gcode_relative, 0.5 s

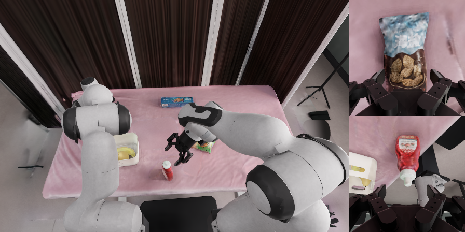R 273 16 199, -34 62 -70, -88 -48 0, 78. L 634 418 36, 0 0 -100, -67 -75 0, 85. Camera -124 1 1102, 57 -1 -82, -5 -100 -2

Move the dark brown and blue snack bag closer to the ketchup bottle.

T1 G91 G1 X0.5 Y-0.8 Z13.9 A0.0 B0.0 C0.0 S77.9
T2 G91 G1 X-0.7 Y0.2 Z-17.5
